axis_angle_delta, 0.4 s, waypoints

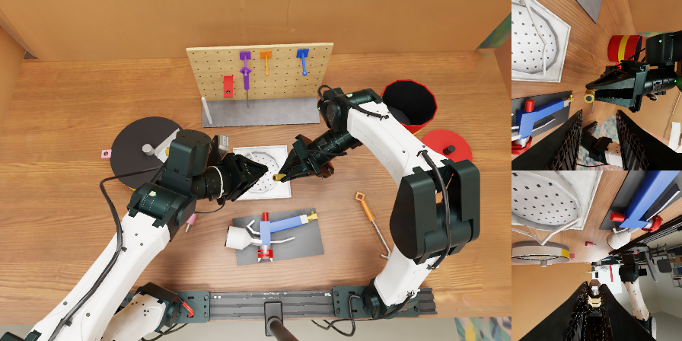R 285 -40 150, -34 75 -57, -93 -36 8, 15. L 270 24 204, 30 -77 -56, 25 -51 82, 37. Camera 68 26 801, 34 0 -94, -3 -100 -1

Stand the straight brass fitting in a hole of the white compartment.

right position: -0.2 0.2 0.6; rotation: 0.99 0.11 0.04 1.8; gripper: 0.0
left position: -0.9 -0.1 -1.3; rotation: -0.03 0.89 -0.45 2.4; gripper: 3.8
